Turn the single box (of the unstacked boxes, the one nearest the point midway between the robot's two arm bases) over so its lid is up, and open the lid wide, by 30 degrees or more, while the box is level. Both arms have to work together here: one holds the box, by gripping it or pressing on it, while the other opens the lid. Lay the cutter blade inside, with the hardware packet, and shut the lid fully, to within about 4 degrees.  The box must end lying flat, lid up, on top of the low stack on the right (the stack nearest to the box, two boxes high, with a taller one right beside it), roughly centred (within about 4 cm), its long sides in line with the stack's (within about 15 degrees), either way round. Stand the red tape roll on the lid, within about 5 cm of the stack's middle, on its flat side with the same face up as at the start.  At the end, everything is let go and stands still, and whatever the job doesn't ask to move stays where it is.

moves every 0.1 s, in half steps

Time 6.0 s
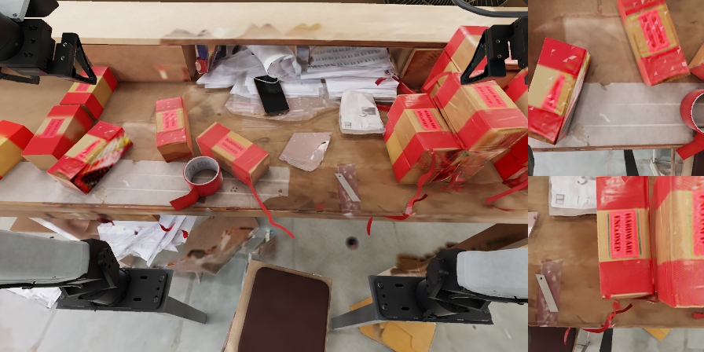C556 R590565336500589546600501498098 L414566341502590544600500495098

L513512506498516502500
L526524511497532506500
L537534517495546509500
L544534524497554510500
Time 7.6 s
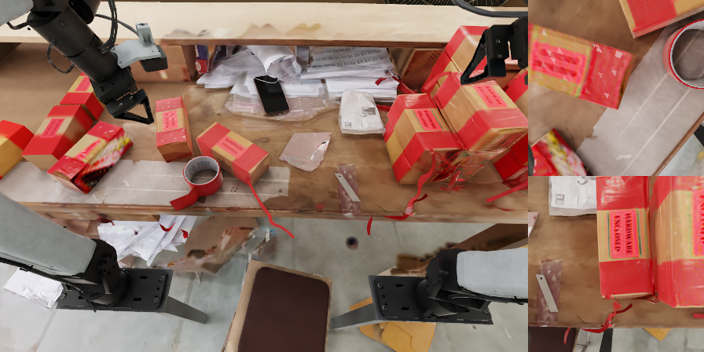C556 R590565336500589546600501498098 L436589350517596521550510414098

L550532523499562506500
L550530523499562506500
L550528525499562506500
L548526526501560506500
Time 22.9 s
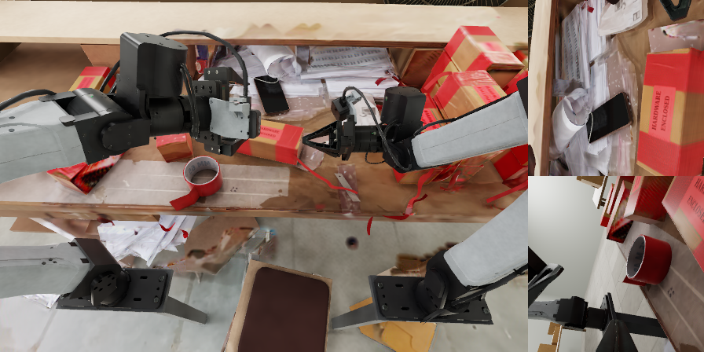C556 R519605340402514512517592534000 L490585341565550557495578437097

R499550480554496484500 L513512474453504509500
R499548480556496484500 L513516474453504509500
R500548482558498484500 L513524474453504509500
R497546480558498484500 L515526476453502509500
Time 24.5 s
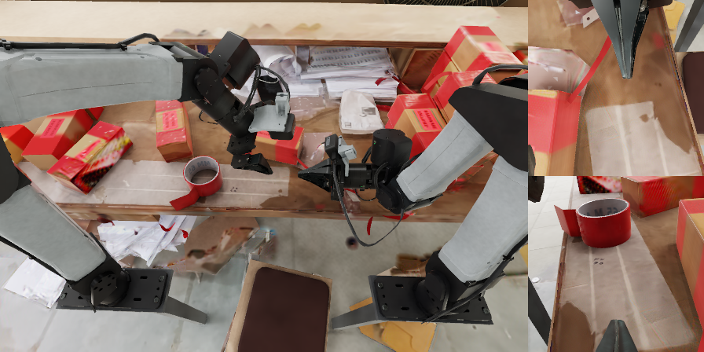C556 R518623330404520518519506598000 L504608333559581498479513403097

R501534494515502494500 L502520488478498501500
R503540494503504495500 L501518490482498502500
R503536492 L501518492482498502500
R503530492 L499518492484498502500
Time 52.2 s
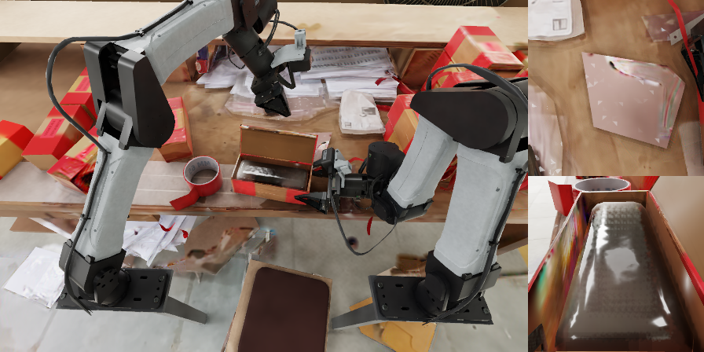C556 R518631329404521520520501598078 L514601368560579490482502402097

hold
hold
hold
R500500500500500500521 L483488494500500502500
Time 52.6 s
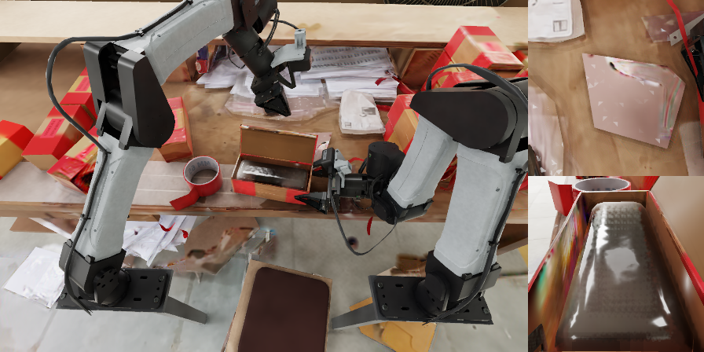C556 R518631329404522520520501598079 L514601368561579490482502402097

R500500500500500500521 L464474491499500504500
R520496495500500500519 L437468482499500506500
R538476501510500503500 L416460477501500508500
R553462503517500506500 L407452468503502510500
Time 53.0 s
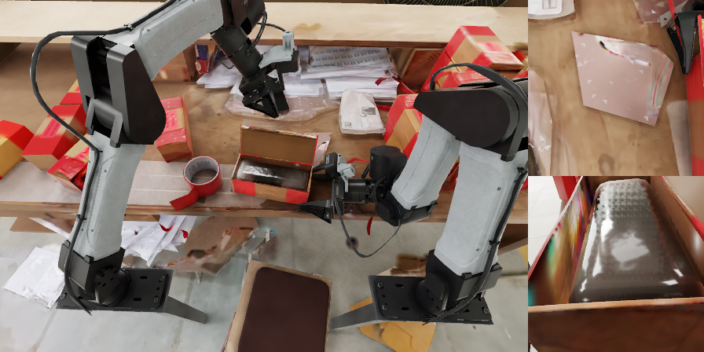C556 R521635326405525518521508597097 L507602368558581488482498402097

R553458503517500504500 L407456466507504509500
R542456498517496504500 L407474466508504511500
R536456497518494501500 L404496465506504513500
R522464497516492502500 L430500475506504511500
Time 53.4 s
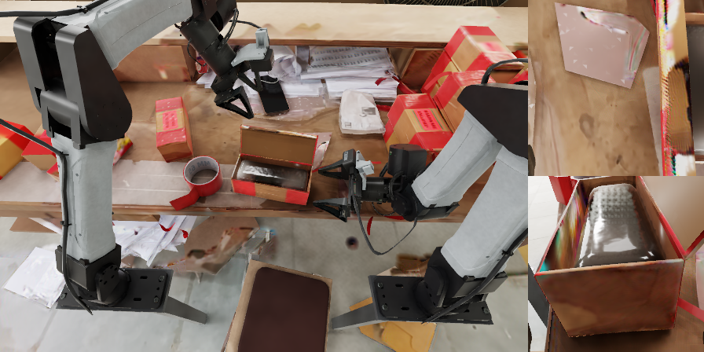C556 R530631326405525521524509597097 L492598363555582487482496402097

R520472499511500494460 L431502479508504513500
R518476501505506489460 L426504478510504513500
R525474509504512483460 L409508470508504515500
R522480513504512485479 L427498482510504511500
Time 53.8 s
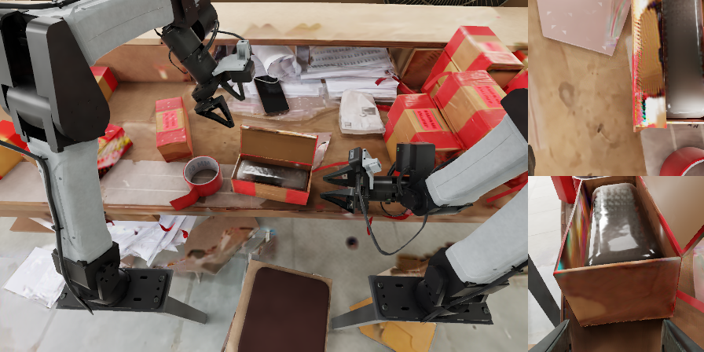C556 R533628324407529522526511596045 L481601359551585485481494402097

R522490515497518480488 L456490492511504509500
R523496519492526473500 L483490492509504507500
R526490525491532467500 L490492489507504507500
R528488526489534463500 L492492489505502505500
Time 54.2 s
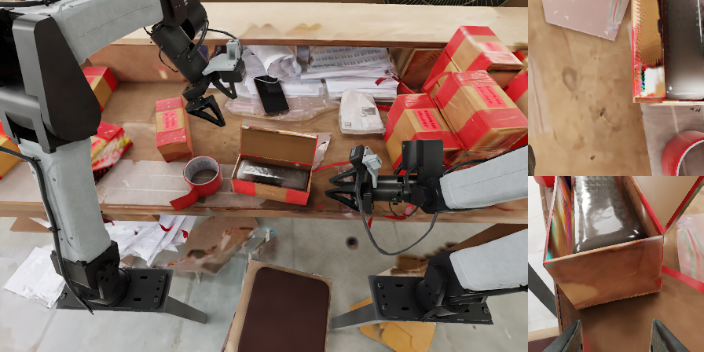C556 R536629324414542529538514591039 L478601360550585487481497402097

R528494524481536464500 L492492489505502505500
R528494526479538463500 L495490491505502505500
R530490530481538462500 L497492492
R531486532483538462500 L499496496
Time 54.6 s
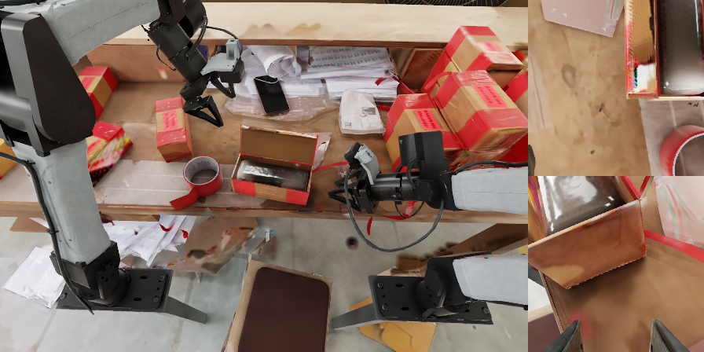C556 R539630324429562532554519582039 L477600359549587489480499402097

R533484532483540464500
R533480532485540464500 L498504500
R533476532487540463500
R533472536489540463500
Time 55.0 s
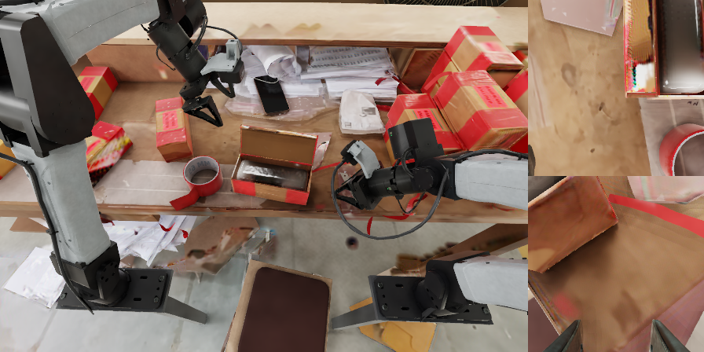C556 R543632324447579531569519570039 L477600359548587489479499402097

R533470536489542463500
R533470536489542465500
R527474533496532474500
R526476531497530476500
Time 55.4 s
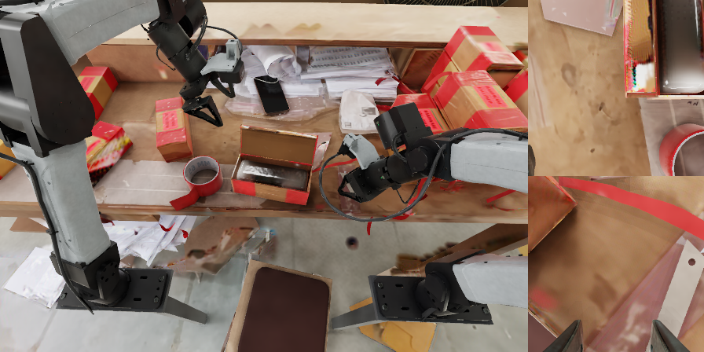C556 R547631325467590527582514556039 L477600359548587489479499402097

R524474529496530474500
R515468534501526480500
R513466539501526478500
R517468536499530476500
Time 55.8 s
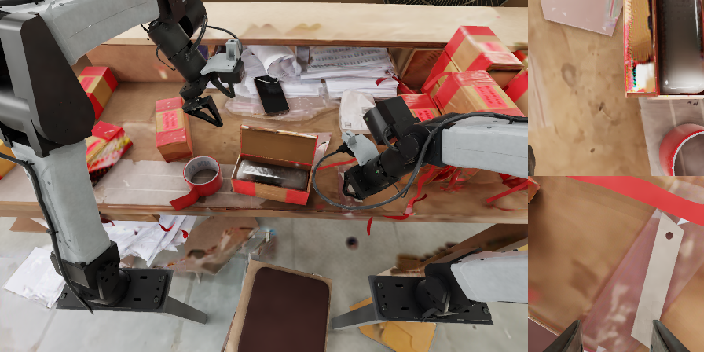C556 R550631325481596521589508546039 L477600359548587489479499402097

R513468535501524480500
R509470533509518489500
R506472529513512494500
R500472530516506498500
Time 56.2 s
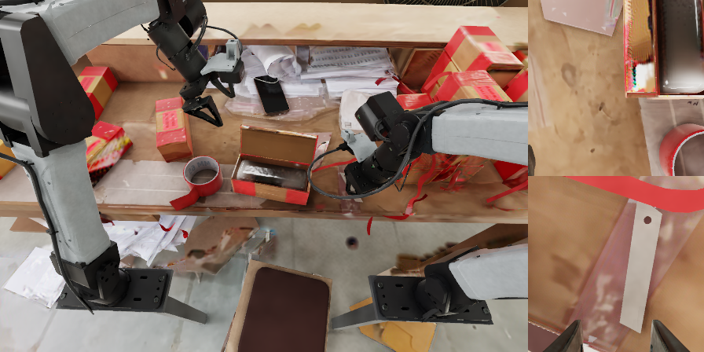C556 R552631325490598516592503538039 L477600359548587489479499402097

R495470535518504500500
R491470538518502501500
R491472536519502503500
R492478529515500504500
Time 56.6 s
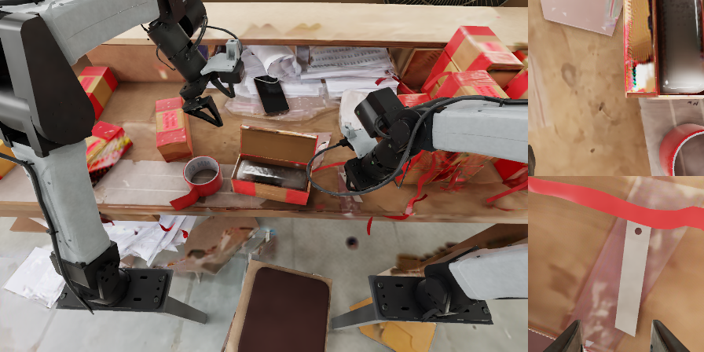C556 R552629327491598520593501537039 L477600359548587489479499402097

R495484519510500503500
R496488513508500503500
R497494508
R498498502
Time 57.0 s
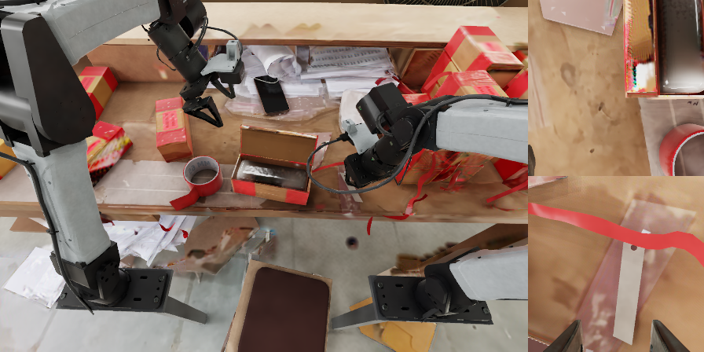C556 R551627329490596525593500537039 L477600359548587489479499402097

hold
R499504496
R499504496
R501504496
R501504496
R501504496
R501504496
R501504496
R501504496
R501504496
R501504496
hold
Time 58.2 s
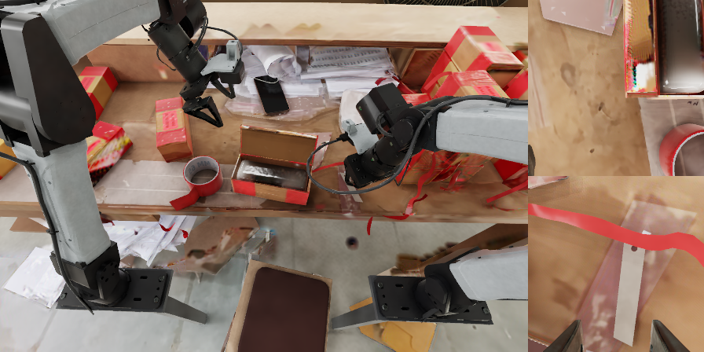C556 R551627329490596525593500537039 L477600359548587489479499402097

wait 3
R500506502498502500500
R503510504498504500500
R505516503498506500500
R505522505498508500500
R505526505498510498500
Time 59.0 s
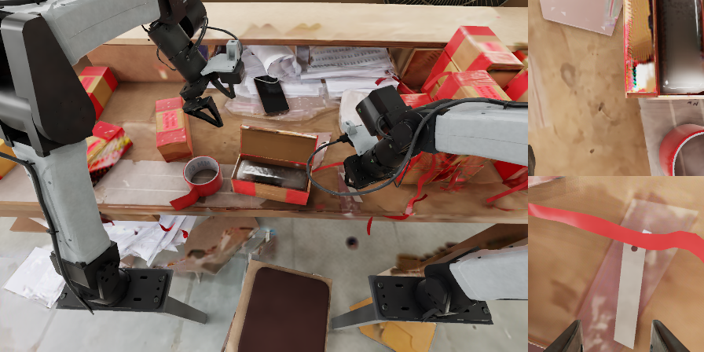C556 R551629329490596525593501536039 L477600359548587489479499402097

R505522505498508498500
R505520507500510498500
R507520509500510498500
R509524509500510498500
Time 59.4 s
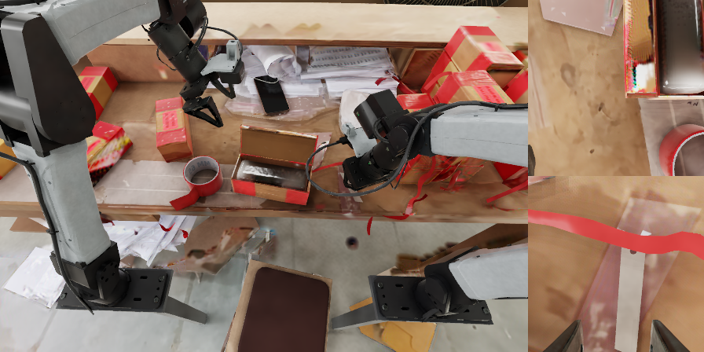C556 R551631330490596525594501533039 L477600359548587489479499402097

R511526509498510498500
R511526509500512498500
R511522509500510498500
R509520509500510498500
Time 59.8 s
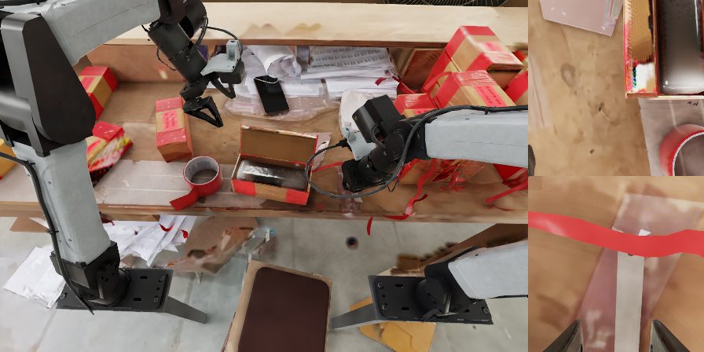C556 R551634330491596525595501530039 L477600359548587489479499402097

R509522509500508498500
R511524507499508496500
R511526505499506496500
R511526507499506496500
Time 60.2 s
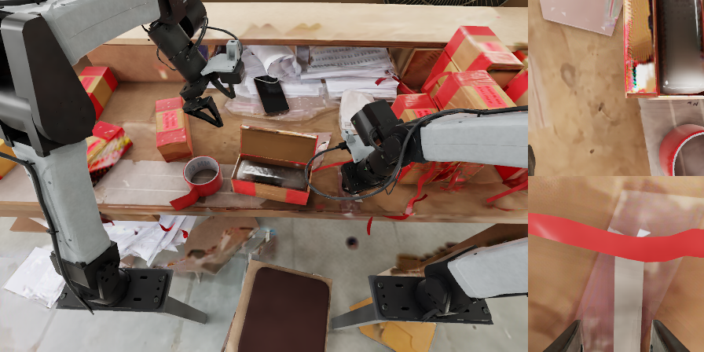C556 R552637330491596525596501529039 L477600359548587489479499402097

R509522507500506498500
R509522507
R509522507
R509526507
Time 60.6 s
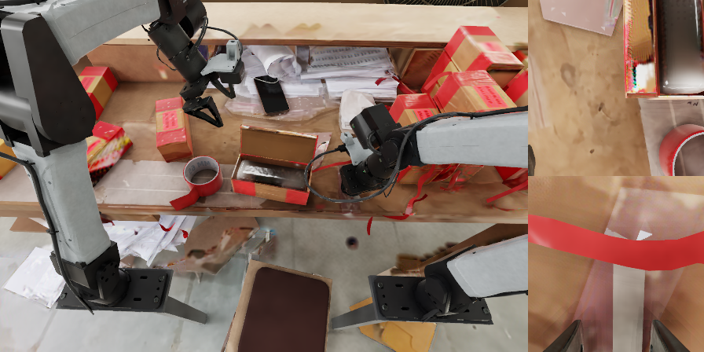C556 R552639330491596526596501528039 L477600359548587489479499402097

R509526505
R509526505
R508526503
R500500500500500500500
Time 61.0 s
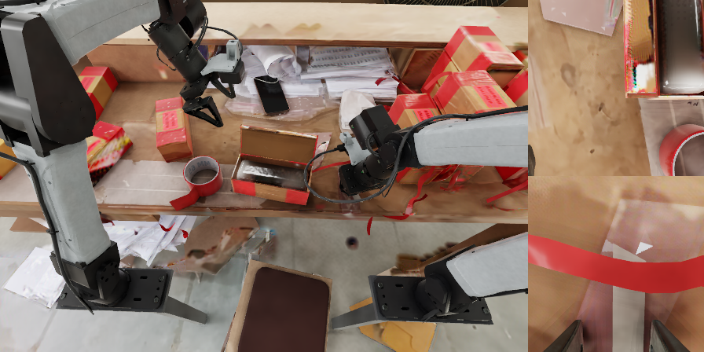C556 R551640332491596528596501528038 L477600359548587489479499402097

R500500500500500500500
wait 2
R504502497
R504504497
R502504498498500500462
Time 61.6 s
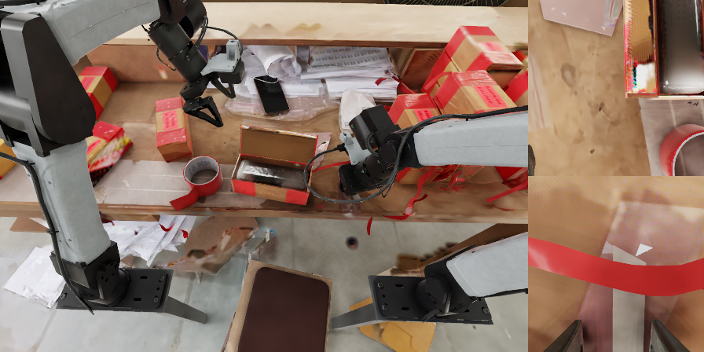C556 R551640332491595528596501528028 L477600359548587489479499402097

R502504498498500500462
R500504498498500500483
R500504498498500500485
R500504498498500500485
R500504498498500500485
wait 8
R503474492
R506444483
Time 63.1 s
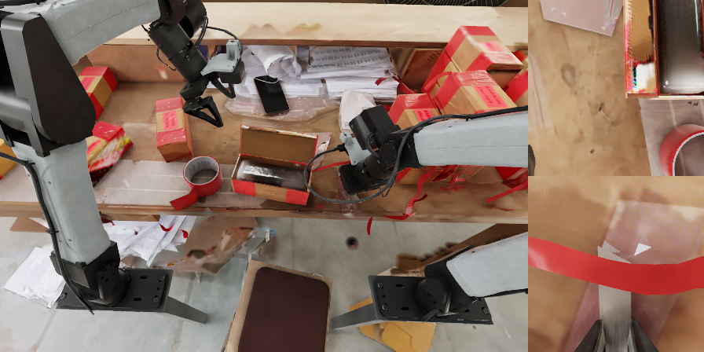C556 R552639331491596527596501528016 L477600359548587489479499402097

R500400472500496500490
R492360471504492499490
R461352477504478499490
R435368471499464496490
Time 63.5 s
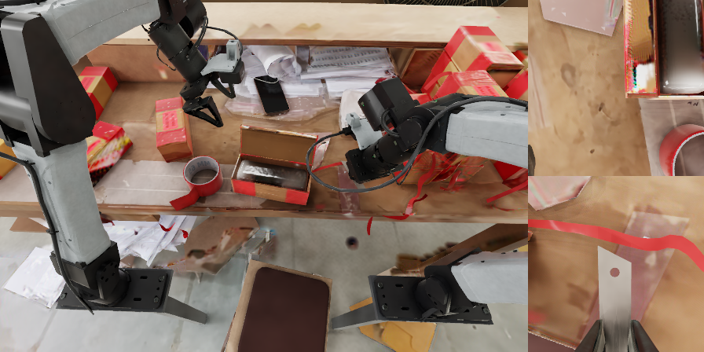C556 R548620329487595530594502533016 L477600359548587489479499402097

R420394465495452493490
R418406465493448491490
R417418471493446491490
R416422479495444493490
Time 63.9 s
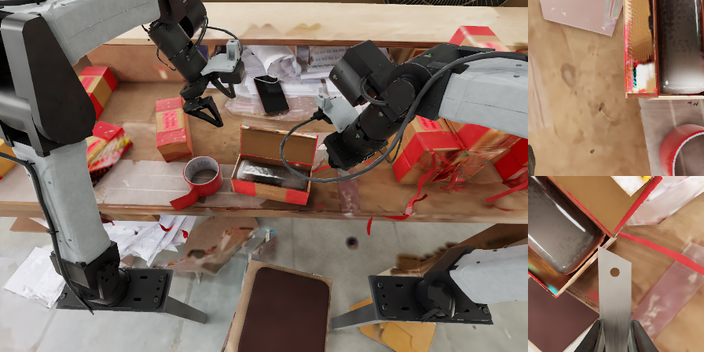C556 R532606327482596524583502556016 L477600359548587489479499402097

R419438483497444494490
R422448489499442494490
R448464491499456496490
R445476497501456496490
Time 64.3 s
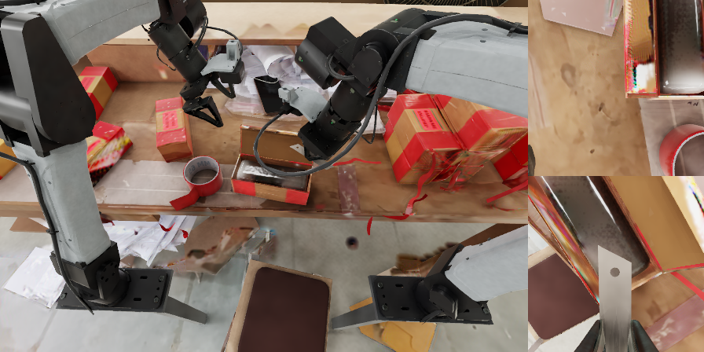C556 R521601326479596517567502575016 L477600359548587489479499402097

R440480502502452498490
R419490511504442499490
R414498518504438501490
R418512519504438501490
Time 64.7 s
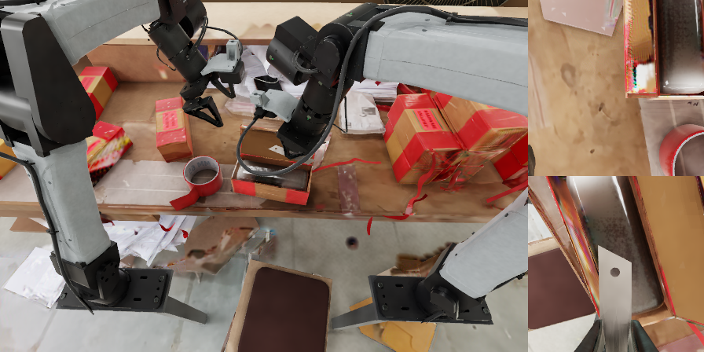C556 R510603329478597510547502588016 L477600359548587489479499402097

R418520521504440501490
R435512515505452503490
R453524513505464505490
R469530510507474507490
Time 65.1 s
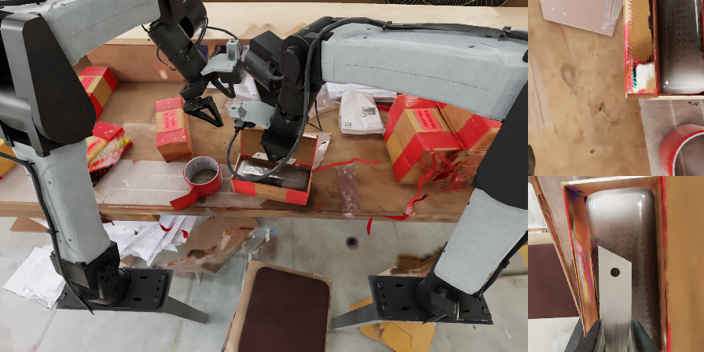C556 R502609331478597503529503596016 L477600359548587489479499402097

R476538513507480507490
R481544511505486505490
R483536510505488503490
R485526508505490505490
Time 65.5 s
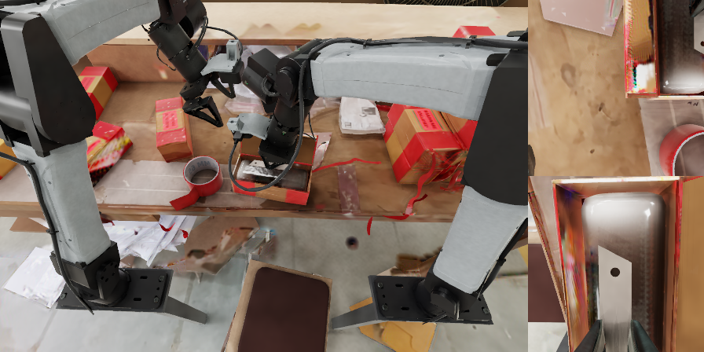C556 R500617332477597503523503597016 L477600359548587489479499402097

R485518506505492505490
R488516504505494505490
R490514503505496503490
R490514501505496503490
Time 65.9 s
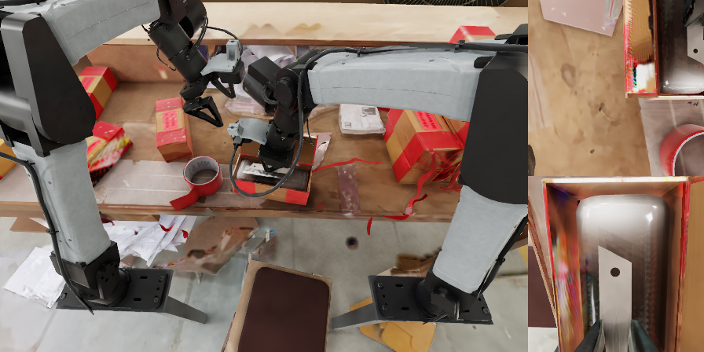C556 R500621332476597503522502598016 L477600359548587489479499402097

R490512501503496504490
R492514503
R492510503
R492504501
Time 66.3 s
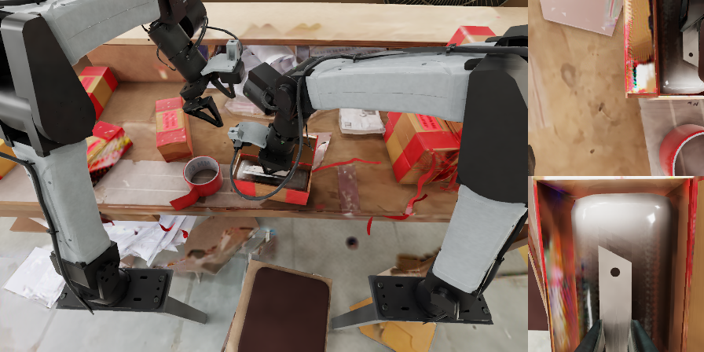C556 R500623333476597503522502598016 L477600359548587489479499402097

R492498501
R494496499
R494496499
R496496499502496502515
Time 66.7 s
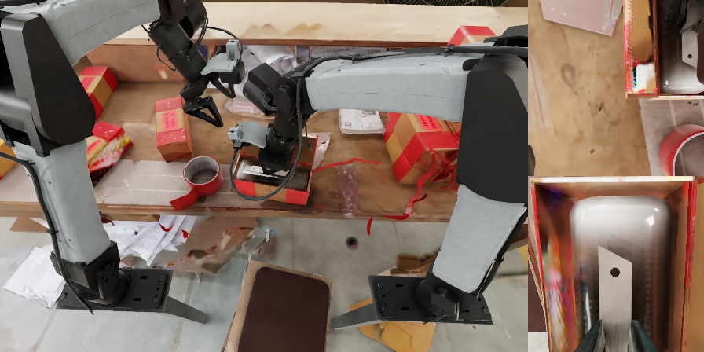C556 R499623333475597504521502598016 L477600359548587489479499402097

R496496499502496502515
R498496498502496502513
R498496500
R500496500
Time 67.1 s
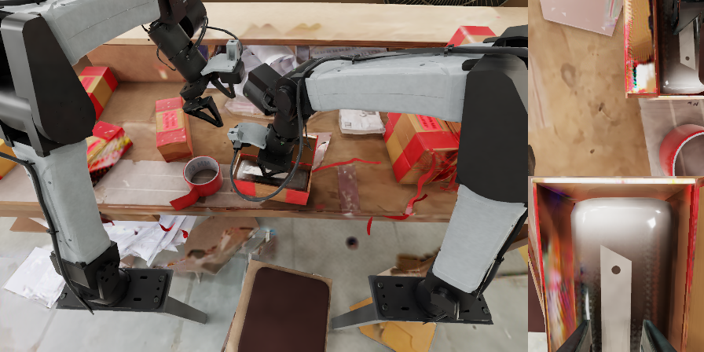C556 R499624333475597504520502598029 L477600359548587489479499402097

R498494500
R500496500
R500496500
R500496500
R500494500
R500494500
R500496500
R500496500
R500494500
R500494500
R500496500
R500496500
hold
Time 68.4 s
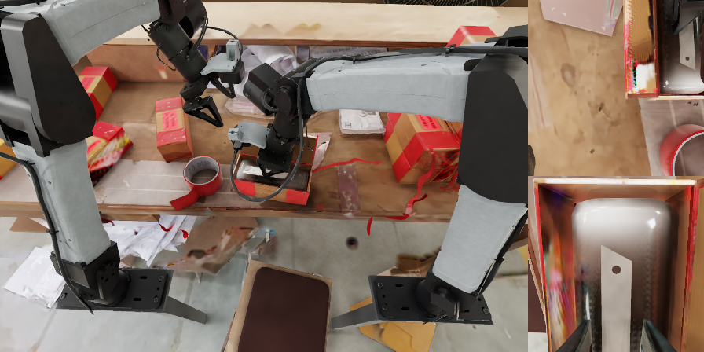C556 R499623333474597504520501598029 L477600359548587489479499402097

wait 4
R500476500
R500454502
R527446494501502510500
R551444487505502520500
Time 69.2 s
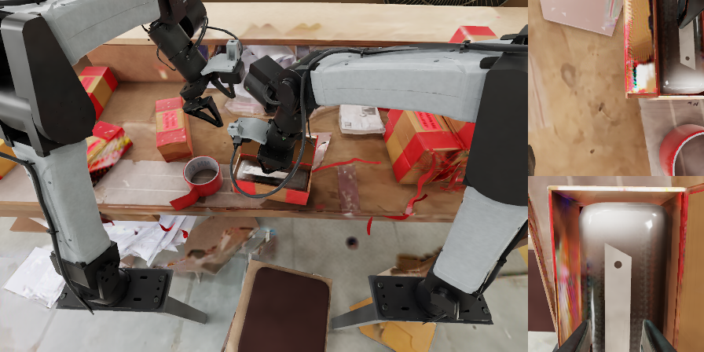C556 R501619332472596505520501598029 L477600359548587489479499402097

R568456479505500523500
R574480484506500527500
R567500489506496531500
R567512487507494535500
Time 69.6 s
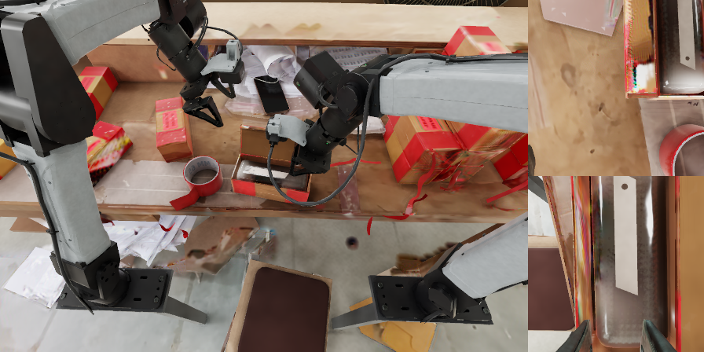C556 R516615327460592507523502597029 L477600359548587489479499402097

R540504495508494529500
R534498497511492533500
R538498497513492539500
R547506491511494537500
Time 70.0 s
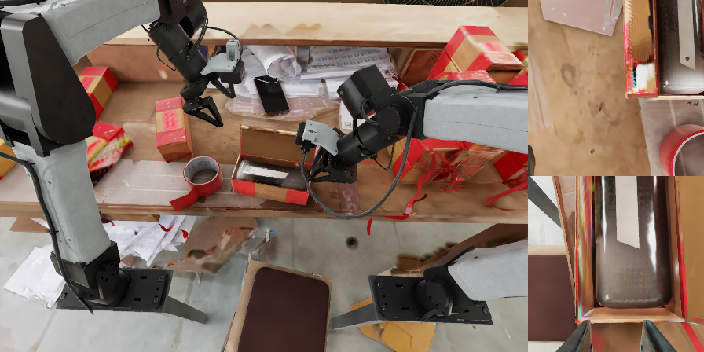C556 R526617325447584510524503597029 L477600359548587489479499402097

R542508494512494543500
R522506501515490550500
R509510505516490556540
R497510508518490560540
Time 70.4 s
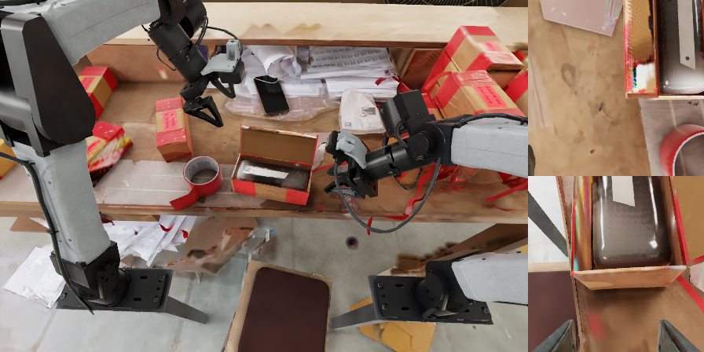C556 R533621323431571514525505597057 L477600359548587489479499402097

R484504514523490561540
R480502519523490563530
R481504521523492561521
R483502523525494563507
